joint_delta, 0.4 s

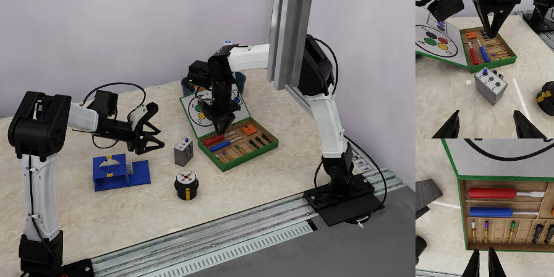R joints 41 113 95 -71 -1 28, 282 -150 95, -1 2 -100, 22 -98 -2, 12. L joints -32 113 68 -3 53 41, 315 38 100, -9 -89 -45, -100 9 1, 60. Camera -643 245 909, 72 -27 -64, -36 -93 -1

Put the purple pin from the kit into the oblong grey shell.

R501515477502497510499 L500500500500500500501
